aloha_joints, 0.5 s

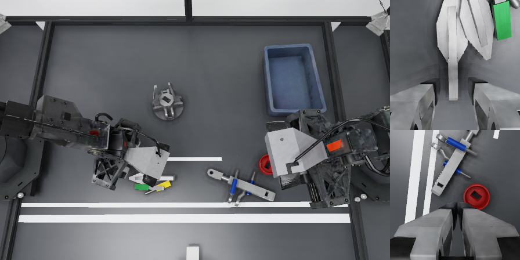R joints 8 -20 34 1 60 -1, -51 -173 198, -5 31 -95, 99 16 0, 0. L joints -1 7 38 -1 46 20, -7 162 35, -2 2 -100, -94 33 2, 27. Camera -130 -14 704, 29 1 -96, 0 -100 -1
[-0.012, 0.118, 0.660, -0.023, 0.805, 0.344, 0.47, 0.132, -0.357, 0.594, 0.013, 1.050, -0.010, 0.00]

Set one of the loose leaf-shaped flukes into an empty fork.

[-0.009, 0.165, 0.675, -0.026, 0.741, 0.351, 0.45, 0.132, -0.357, 0.594, 0.013, 1.050, -0.010, 0.00]
